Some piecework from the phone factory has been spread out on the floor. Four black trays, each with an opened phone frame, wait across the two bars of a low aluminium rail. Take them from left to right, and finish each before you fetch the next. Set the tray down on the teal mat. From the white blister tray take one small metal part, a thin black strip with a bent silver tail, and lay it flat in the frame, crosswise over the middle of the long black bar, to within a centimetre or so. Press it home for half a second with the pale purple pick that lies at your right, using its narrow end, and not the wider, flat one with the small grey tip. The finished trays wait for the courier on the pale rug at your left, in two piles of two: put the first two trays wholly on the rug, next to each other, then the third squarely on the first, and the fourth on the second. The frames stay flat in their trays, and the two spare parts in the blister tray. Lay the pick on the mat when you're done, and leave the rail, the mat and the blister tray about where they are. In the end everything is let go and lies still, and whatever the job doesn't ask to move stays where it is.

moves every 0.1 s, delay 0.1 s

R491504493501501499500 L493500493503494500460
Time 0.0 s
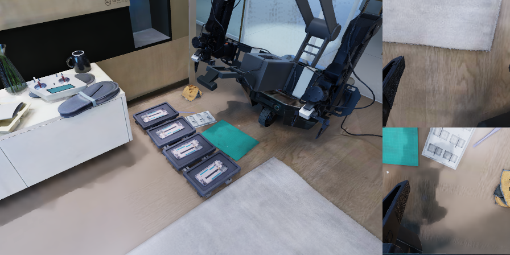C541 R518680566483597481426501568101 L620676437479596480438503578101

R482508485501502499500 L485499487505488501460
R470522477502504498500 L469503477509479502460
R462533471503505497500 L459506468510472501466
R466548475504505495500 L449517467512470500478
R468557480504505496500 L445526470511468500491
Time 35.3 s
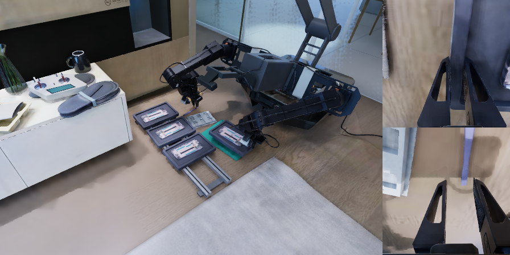C541 R508752586509599508435500576029 L586745477499600501431499572010

R510483449500522501500 L539491434
R513486434498525501500 L530491431
R514486431498526502500 L524493428499501499491
R513487428498526502500 L510495425499501499491
R513487428497526501500 L502496424498501499491
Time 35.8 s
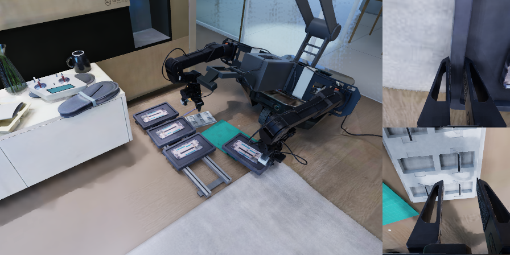C541 R513744561507599508474494596033 L601742445501600502432499574010

R511487427497528502500 L487498422497502500491
R512488427497529502500 L479500422497503501491
R512490428497530502500 L475500423498503501491
R512491432497531502500 L474500423498502501491
R511494437498532502500 L474500424498503501491
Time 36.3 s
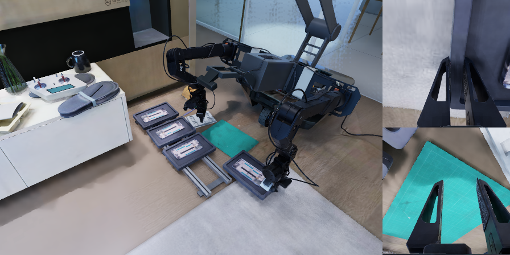C541 R518738528504600504529495596033 L595743410502600502436499577010

R511496442498532502500 L473500424498503501491
R512498447499529501500 L475501425499503501491
R512499451499528501500 L476502427499503500491
R509499462499521501500 L480504438498503500491
R507499472500514501500 L482505450499503501491
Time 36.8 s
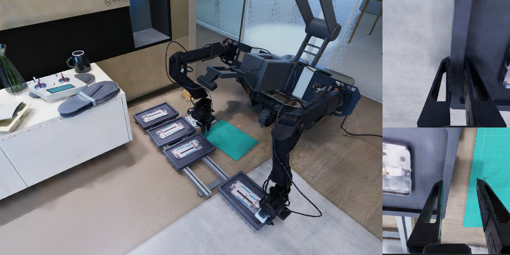C541 R522737503501600501575499566033 L584743375501600501441500580010

R504500486500507500500 L489518471
R503500494 L495530487
L500530499
L500523504
L497510502
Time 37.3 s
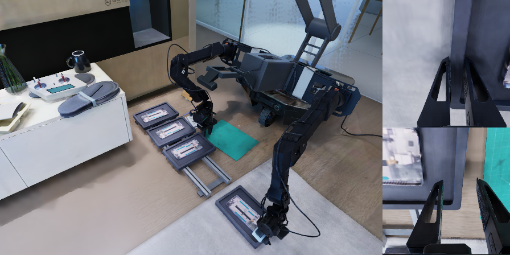C541 R523736497500600500581500558033 L582753364502600500442501582010

L495502500
L496500501
L497500502
L498500503
L498500503
L499500502
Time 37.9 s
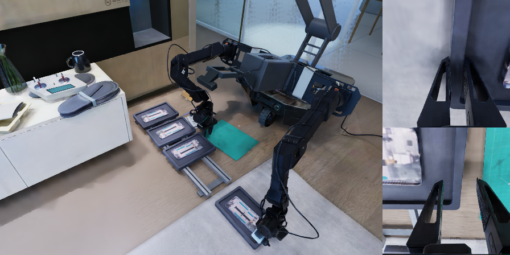C541 R523736497500600501581499559033 L581755364501600500442500582010

hold
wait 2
R501509499 L499499500500500500524
R502518497 L499498500500500500524
R503524498 L499486500500500500518
R500527499501499501500 L500475501
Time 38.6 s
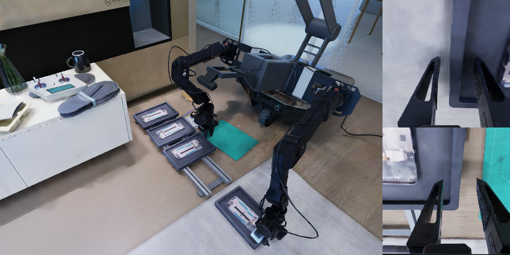C541 R525740496502600500581499559033 L580754364501600501442500582032

R498522499 L501468500
R497516500 L503468497
R496508500 L504482498
R497504501 L504494499
R497501500 L505501501
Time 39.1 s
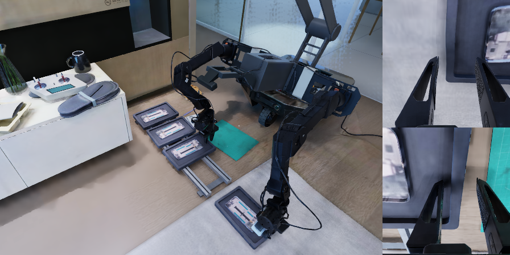C541 R526747496501600501580498560033 L578742364499600500442500582033

R497501501 L505502501
R497501501500501501467 L505502500
R497501501500501501467 L503501499
R498501501500500501481 L503501500
R499501501500500500490 L502501500
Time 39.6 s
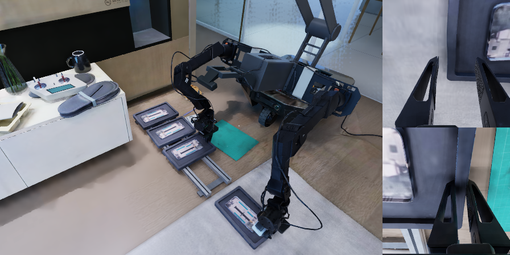C541 R525747495501600500581499559011 L579742364500600500442500582033

R499501501500500500490
R499501501500500500490
hold
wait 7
R499490502
R500480502501498501490
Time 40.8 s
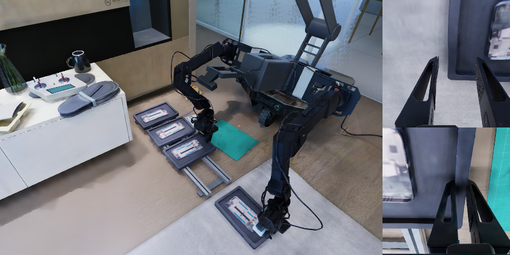C541 R525747496501600500581499559011 L580742364501600501442500582033

R502480506501492500490
R506485506498486499490
R508492515498478499490
R510496522499472499490
R510498526500470499490
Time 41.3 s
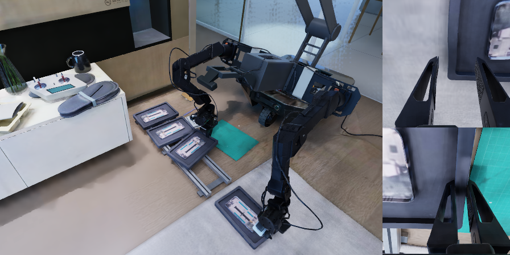C541 R526743502500600501561499579011 L580742364501600501442500582033

R509498528500469500490
R509498528499468500490
R509498529500468500490
R509499530500468500490
R510499530500468500490
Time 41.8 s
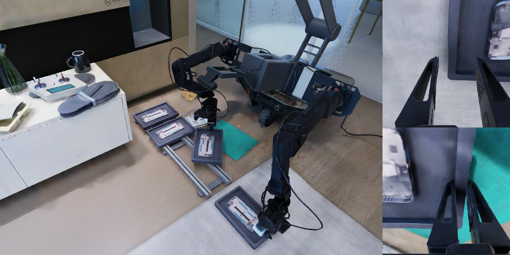C541 R530743516500600500505500600011 L580742364501600501442500582033

R511500530500468499490
R513500530500468499490
R512500529500469499490
R512499528501470499490
R510503522500477499490
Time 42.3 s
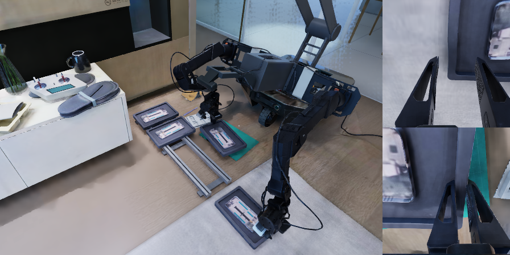C541 R534743530499600500448499585011 L580742364501600501442500582033

R509507516500483498490
R506521508500491499490
R504531503
R502528499
R501520497
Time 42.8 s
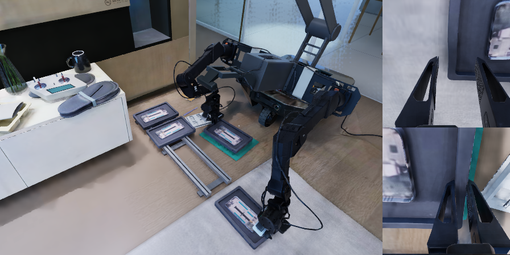C541 R536752537500600501431499573011 L580742364501600501442500582033

R502509496
R503503496
R503500496
R503500496
R502500496
R502499497
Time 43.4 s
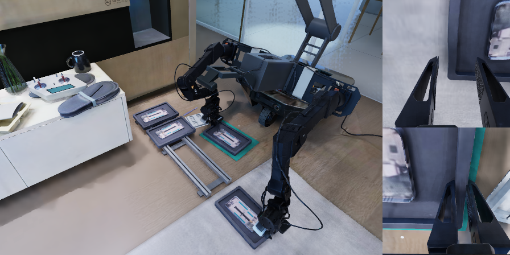C541 R536756537500600501431499573011 L580742364501600501442500582033

R502499498
hold
hold
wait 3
R500500499500499500524
R500499499500499500524
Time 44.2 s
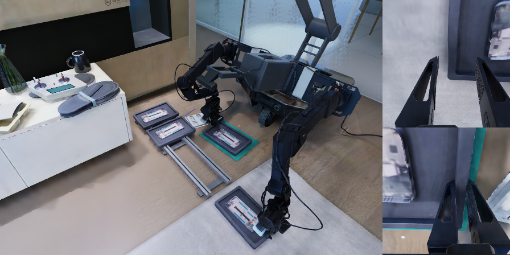C541 R536756537500600501431499573013 L580742364501600501442500582033

R500489501500500500518
R499480502
R496483514501506498488
R494490524502511496488
R490499543505515495493
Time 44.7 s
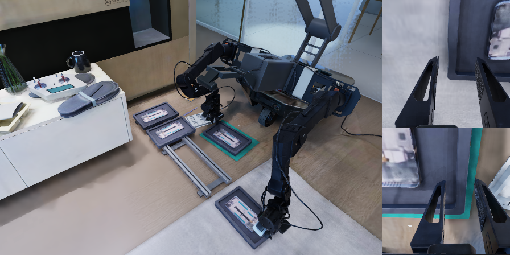C541 R537750538503600500435502576026 L580742364501600501442500582033

R486504554507519494500
R487504551507516495500
R491503541506512496500
R495501522504506498500
R496500511503502500500
